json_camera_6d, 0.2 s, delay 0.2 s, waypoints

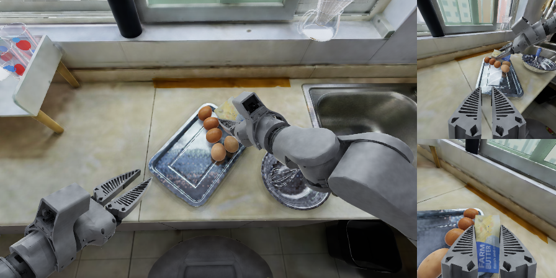R 72 -77 607, -29 -32 90, 78 -62 3, 71. L -163 97 482, 44 -36 83, 85 47 -24, 29. Base. Camera 560, 0 -46 -89
{"right": {"position": [0.072, -0.077, 0.607], "rotation": [-0.550, -0.716, -0.429, 0.784, -0.620, 0.028], "gripper": 0.071}, "left": {"position": [-0.163, 0.097, 0.482], "rotation": [0.303, -0.805, -0.510, 0.848, 0.472, -0.241], "gripper": 0.029}, "base": [0.000, 0.000, 0.000]}

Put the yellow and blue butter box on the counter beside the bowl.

{"right": {"position": [0.090, -0.103, 0.583], "rotation": [-0.549, -0.718, -0.428, 0.784, -0.620, 0.035], "gripper": 0.067}, "left": {"position": [-0.164, 0.096, 0.481], "rotation": [0.304, -0.803, -0.512, 0.847, 0.474, -0.240], "gripper": 0.030}, "base": [0.000, 0.000, -0.001]}
